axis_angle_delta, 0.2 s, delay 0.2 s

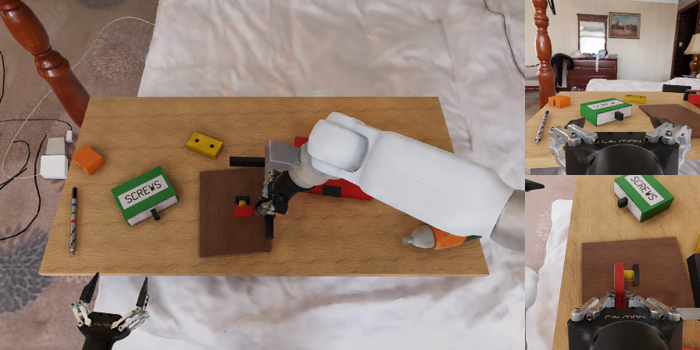R 504 34 208, -2 47 -88, 100 6 1, 14. L 346 289 216, 99 -5 -11, -5 -100 5, 101. Camera 147 -7 987, 50 3 -87, 6 -100 -1

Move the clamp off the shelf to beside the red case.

right position: 0.2 -6.4 1.5; rotation: -0.02 -0.05 -1.00 9.2; gripper: 0.0
